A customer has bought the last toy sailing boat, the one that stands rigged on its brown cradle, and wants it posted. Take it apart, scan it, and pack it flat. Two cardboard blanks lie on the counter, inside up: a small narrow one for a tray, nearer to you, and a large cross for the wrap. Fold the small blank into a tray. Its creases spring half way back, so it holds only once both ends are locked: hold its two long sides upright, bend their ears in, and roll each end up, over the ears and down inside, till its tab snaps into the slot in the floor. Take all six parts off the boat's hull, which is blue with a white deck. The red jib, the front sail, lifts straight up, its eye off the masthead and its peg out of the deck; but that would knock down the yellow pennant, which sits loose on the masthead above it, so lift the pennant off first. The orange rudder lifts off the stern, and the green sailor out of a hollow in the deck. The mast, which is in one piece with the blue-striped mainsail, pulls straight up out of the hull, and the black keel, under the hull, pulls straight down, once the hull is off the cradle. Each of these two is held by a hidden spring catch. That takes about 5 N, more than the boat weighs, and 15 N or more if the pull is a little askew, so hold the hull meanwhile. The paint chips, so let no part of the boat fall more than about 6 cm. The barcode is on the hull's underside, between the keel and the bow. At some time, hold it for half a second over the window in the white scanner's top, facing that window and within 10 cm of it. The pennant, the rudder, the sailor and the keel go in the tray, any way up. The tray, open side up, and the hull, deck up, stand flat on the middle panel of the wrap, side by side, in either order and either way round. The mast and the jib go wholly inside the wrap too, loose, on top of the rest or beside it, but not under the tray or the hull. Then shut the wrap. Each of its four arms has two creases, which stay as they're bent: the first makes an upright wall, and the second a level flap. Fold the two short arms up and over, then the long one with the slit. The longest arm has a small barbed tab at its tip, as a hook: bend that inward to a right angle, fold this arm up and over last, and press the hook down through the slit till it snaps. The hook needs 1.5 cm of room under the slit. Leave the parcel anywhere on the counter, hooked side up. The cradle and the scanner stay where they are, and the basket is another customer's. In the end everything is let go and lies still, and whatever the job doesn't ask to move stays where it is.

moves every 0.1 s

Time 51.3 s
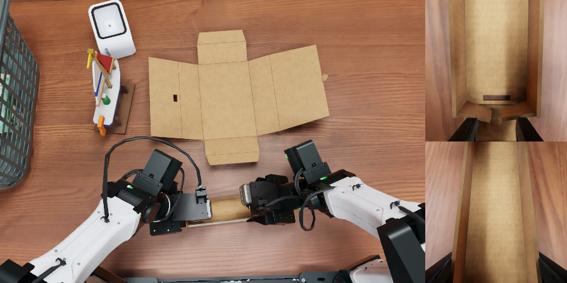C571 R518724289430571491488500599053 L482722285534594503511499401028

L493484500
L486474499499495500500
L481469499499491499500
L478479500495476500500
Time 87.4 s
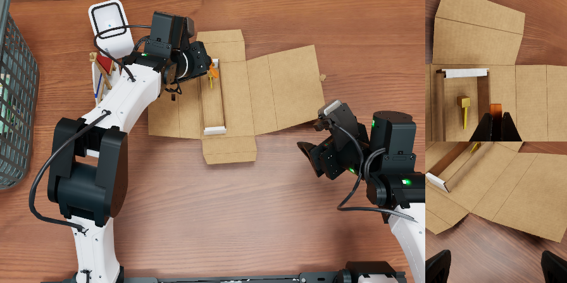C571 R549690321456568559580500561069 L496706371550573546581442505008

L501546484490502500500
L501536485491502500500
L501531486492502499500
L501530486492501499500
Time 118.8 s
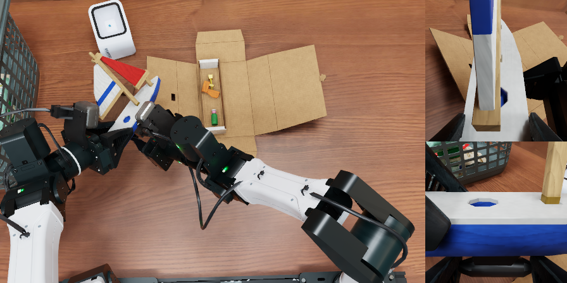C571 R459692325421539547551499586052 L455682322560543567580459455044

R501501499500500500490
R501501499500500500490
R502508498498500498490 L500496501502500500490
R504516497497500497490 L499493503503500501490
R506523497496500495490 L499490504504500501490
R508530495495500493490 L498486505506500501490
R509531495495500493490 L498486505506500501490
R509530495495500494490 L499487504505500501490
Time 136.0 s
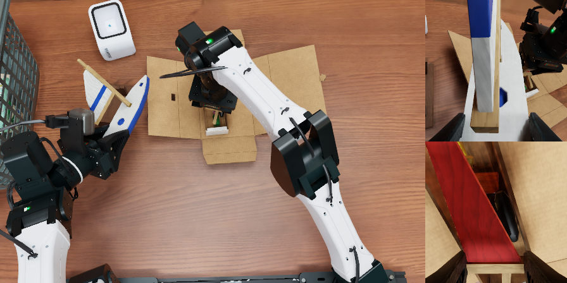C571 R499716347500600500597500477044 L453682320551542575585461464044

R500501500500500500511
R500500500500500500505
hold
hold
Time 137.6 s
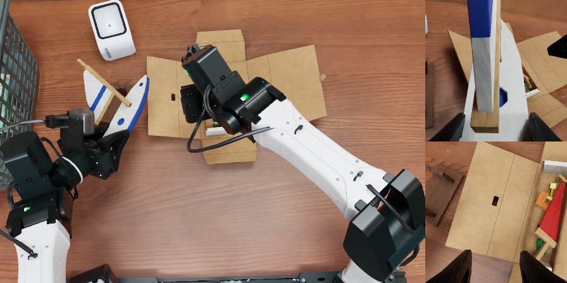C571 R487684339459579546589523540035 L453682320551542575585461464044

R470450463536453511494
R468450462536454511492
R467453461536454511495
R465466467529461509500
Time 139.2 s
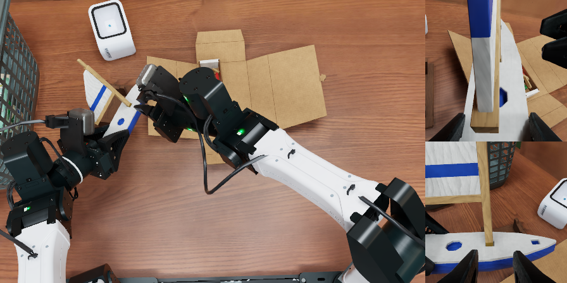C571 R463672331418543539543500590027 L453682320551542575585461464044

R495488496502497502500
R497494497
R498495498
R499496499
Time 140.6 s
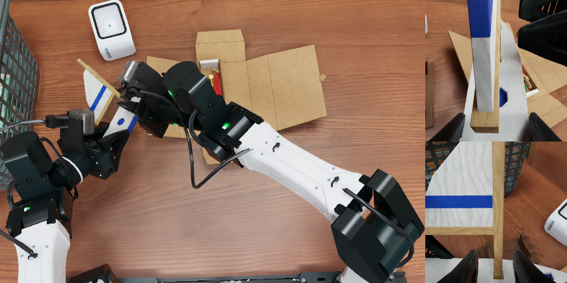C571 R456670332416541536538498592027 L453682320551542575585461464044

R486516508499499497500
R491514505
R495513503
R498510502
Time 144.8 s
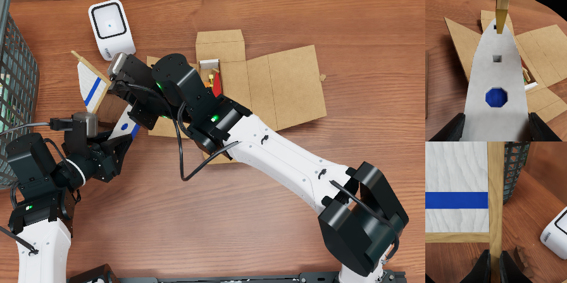C571 R451668336416539537538494592008 L454686319553545572583457465044

R498487496501499503494
R498488496500499503494
R498491497
R497493498 L500503500
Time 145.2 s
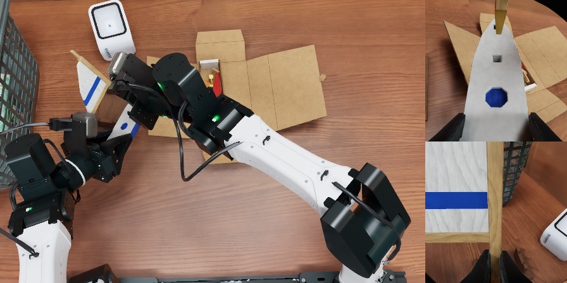C571 R452667335415538537538494592007 L454685319553544573584458465044

R498493498 L500503500
R498494498 L499503500
R498494498 L500504500
R498494498 L500503500
R498494498 L500504500
R498494498 L500504499
R498495498 L500505499
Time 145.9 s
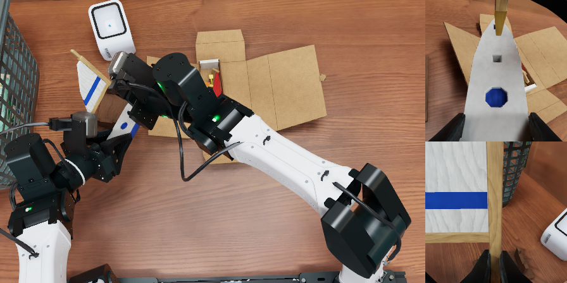C571 R452667335415538537538495592007 L454685319553543573584458464044

R498495498 L500505499
R498496499 L500506499
R498496499 L500506499
R498496499 L500506499
R498496499 L500506499
R498496499 L500506499
R498496499 L500506499
R498496499 L500506499
R498496499 L500506499
R498496499 L500506499
R498496499 L500506499
R521488497 L500506499
R544481495500500500494 L500506499
R566488496494506496494 L499507499497499500490
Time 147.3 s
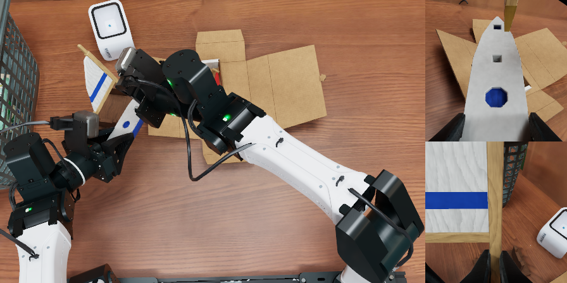C571 R457656333413532536537496593008 L456685318556543571582458461044

R576502498489511492494 L495512500494496500490
R585565517477522476494 L492498506501496501490
R587634545464533462494 L494485507506497502490
R588660557458538456494 L515488516507494505490
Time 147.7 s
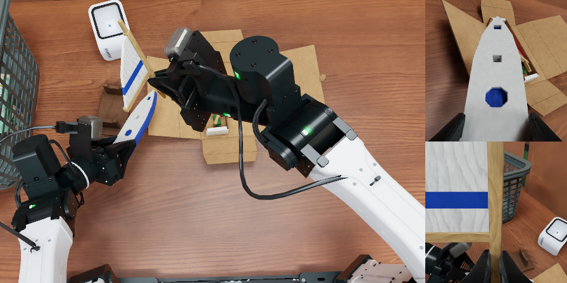C571 R478638324413534536542510590008 L455689319553547570584456466044

R594649554460540457494 L536493524507490509490
R601631548464540458494 L550505525503485509490
R606617543466539459494 L545519525497478509490
R608608539467537459494 L536522530497473511490
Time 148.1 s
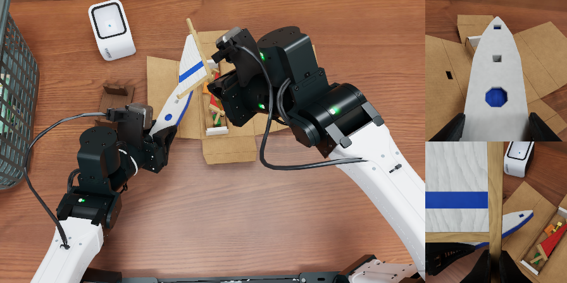C571 R501654330436565542570526567007 L477689325548547574588468464044

R610609536465535458494 L532521534499470513490
R612614532462534457494 L532509539504470514490
R615614526460533457494 L534496544508470513490
R610607519461529459494 L535492544510471512490
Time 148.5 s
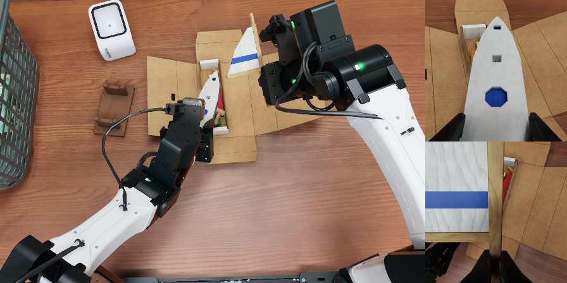C571 R524666338463586535591525534007 L495698333526555580597482481044

R605599512463525461494 L537493542510473512490
R589589505467518466494 L536496538510475512490
R577582499471512469494 L535500534509477511490
R562575494474506473494 L527508526508480509490
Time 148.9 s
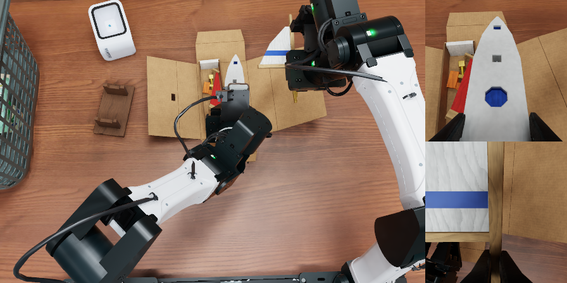C571 R537672343478594527597519513007 L512702344504553585600496497044

R553571490476503475494 L520515520508484506490
R549571488476501476494 L511519514507488504490
R549571487476501476494 L507522510505491502490
R548571487476500476494 L505514508505493501490
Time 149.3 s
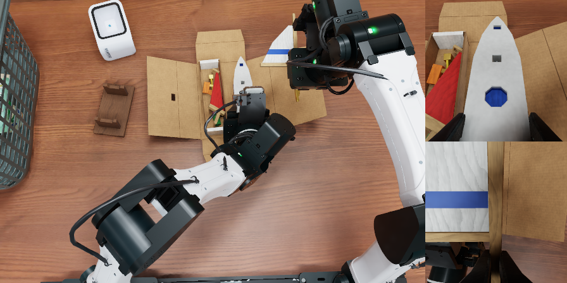C571 R539673343480594526598518511007 L517711347495551586600501505044

R548571488476500476494 L505507507505495500490
R542566490479499478494 L503499506505496500490
R533555491483497481494 L502495506504496500490
R524541492488497485494 L501494506503496500490
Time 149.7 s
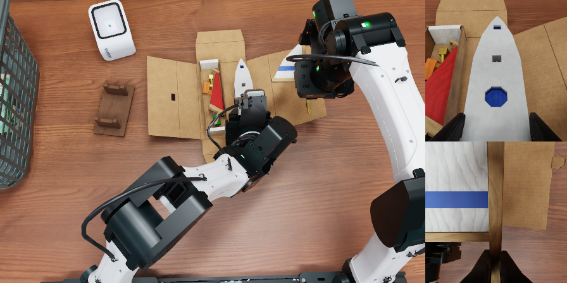C571 R547685341491599512599508508007 L517713347494550587600500506044

R517527497493498489494 L501494506503497500490
R513514499496499492494 L500495505503497501490
R509506500499500495494 L500496504503497501490
R505503500500500497494 L500497504502497501490
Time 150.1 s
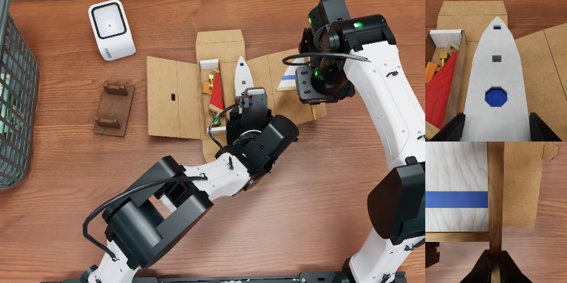C571 R550689340498600507600501510007 L518712348493548587600500508044

R502501500 L500498502
hold
hold
hold
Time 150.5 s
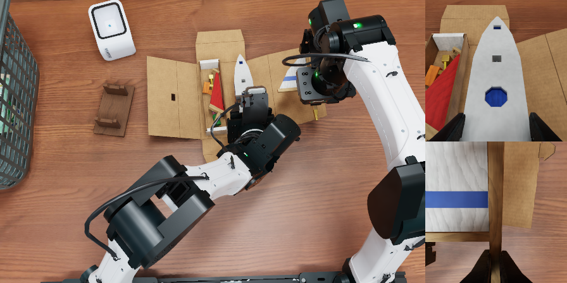C571 R551690340500600507600500510007 L517712348491547588600501510044

hold
hold
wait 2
L501506500
L501511500500499500490
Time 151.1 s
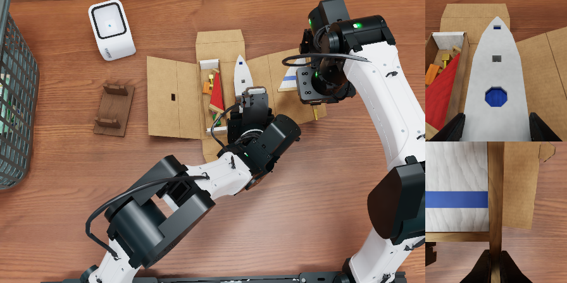C571 R551690340500600508600500510007 L517713348491548587600501510044

L501516500
L501516500501498499490
L501514501501497499490
L500514501501497499490
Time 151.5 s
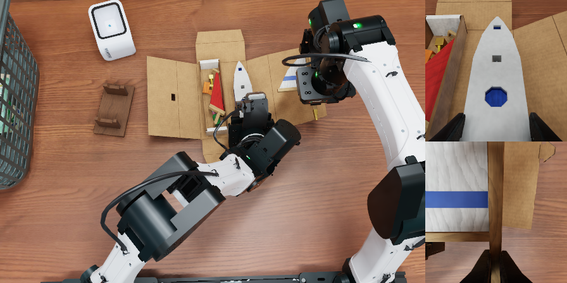C571 R551690340500600508600500510007 L518719348489548587599502511044

L500507501502498499490
L500502501
hold
hold
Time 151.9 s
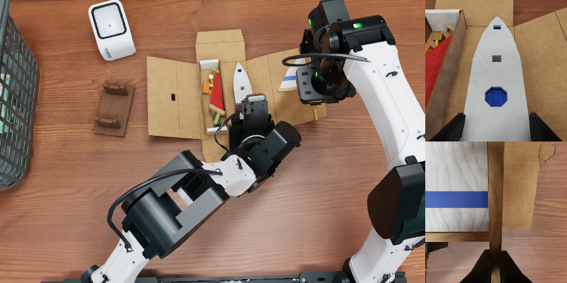C571 R551690340500600508600500510007 L518721348488548587599502512044

hold
hold
hold
hold
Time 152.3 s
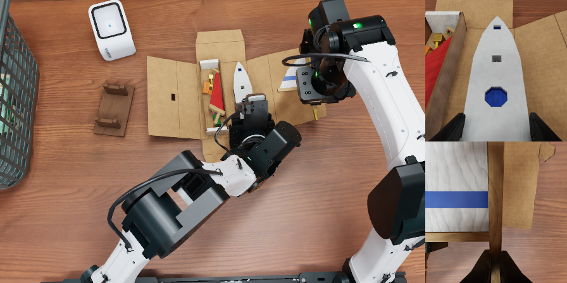C571 R551690340500600508600500510007 L518720348488547588599501513044

hold
hold
hold
L499501500499500500514
L499501500499500500509
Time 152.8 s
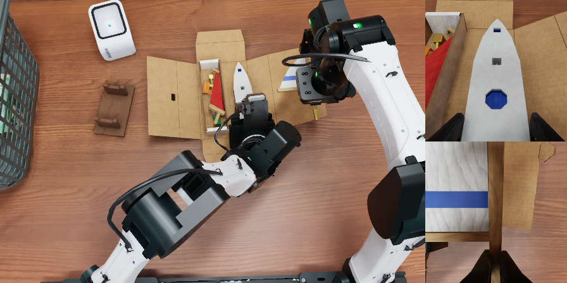C571 R551690340500600508600500510007 L518720348488547588599501513050

L499501500499500500506
hold
hold
hold
L500492498
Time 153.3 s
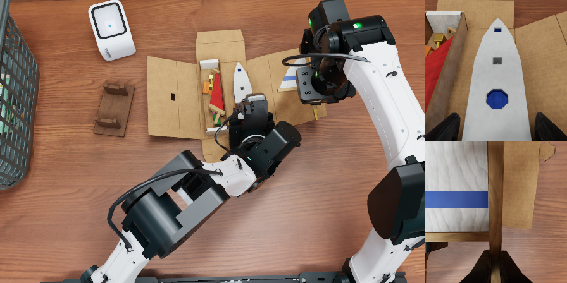C571 R551690340500600508600500510007 L518721348488547587599502513053

L501482497
L502464492
L504445488502501496500
L493440482501506494490
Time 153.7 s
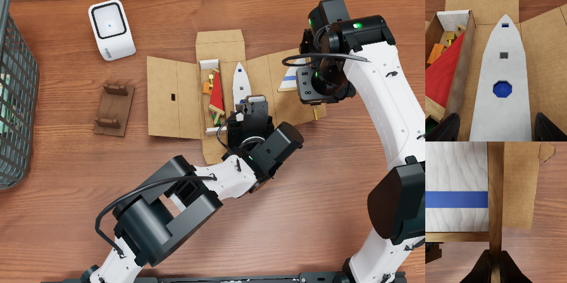C571 R551690340500600508600500510007 L516715344487550585599506512051

L479448477499511494490
R481507505 L460470468493517499484
R461515509 L454487464488523502488
R448522513 L450492465486526503483
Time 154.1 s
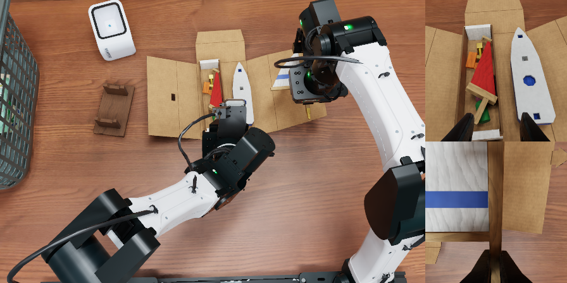C571 R544691342499600509599500510007 L503703334499555583600503499030

R442528516 L453492463485529502488
R447529518 L457492460485531502483
R450527518499503499494 L460494459486533501488
R460527515500503499494 L469495462488531500490
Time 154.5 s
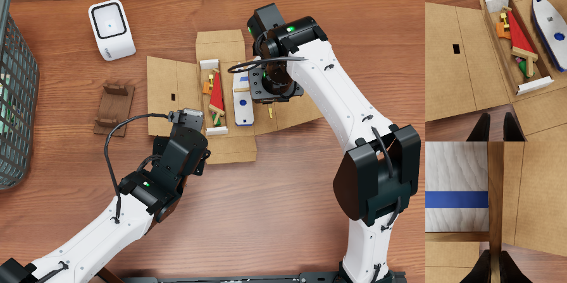C571 R527699345498600507599501511007 L484699323514568572597504478009

R469529512 L476497464490530500495
R480531508 L489499471492526499493
R486533507 L496501478495521498500
R489535503499501498494 L503502485497516498500
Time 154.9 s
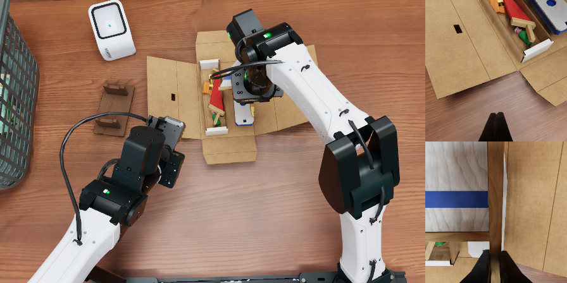C571 R519706349496599511599503510007 L477698317525574562592502461000

R492541497496501496494 L504503489498511498500
R494537495495500496494 L504503491499508498500
R495532495496500496494 L503502493500505498500
R498523496497500497494 L501502494500504498500
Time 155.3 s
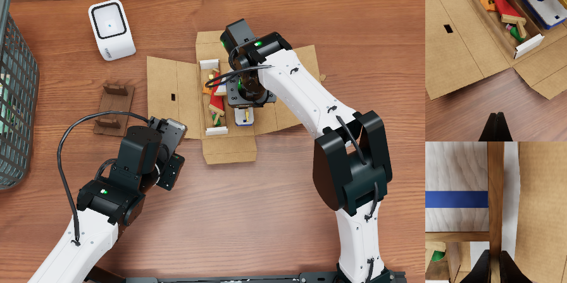C571 R517713349497599510600503509007 L478698316529575560590501456000

R499518497497500497494 L501502494500503498500
R500516497497500497494 L501502495500503499500
R500515497497500497494 L501502497
R500515497497500497494
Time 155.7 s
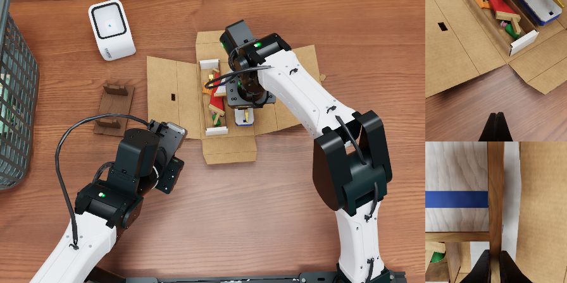C571 R517713348497599510600502509007 L478698314531575559588500453000

R500515497497500497494
R500513497498499497494
R499508498
R500503500
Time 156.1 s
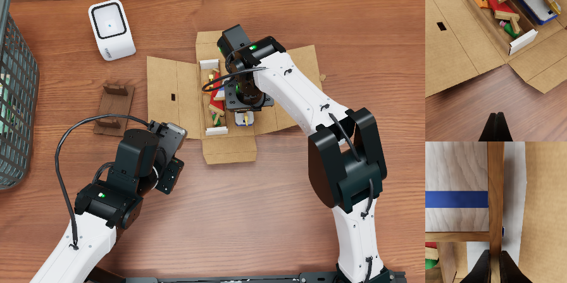C571 R517716348499600508600500509007 L478698314532575559588500453000

hold
hold
hold
hold
hold
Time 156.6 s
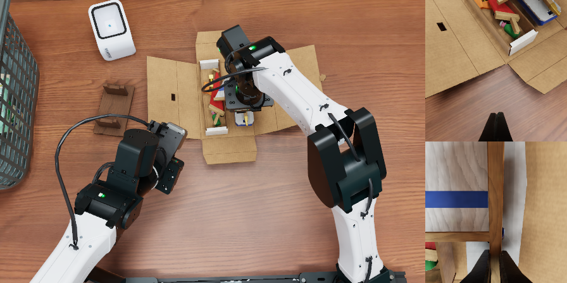C571 R517717348499600508600500509007 L478698314532574559588500453000

R500500500500500500514
R500500500500500500514
R500500500500500500510
hold
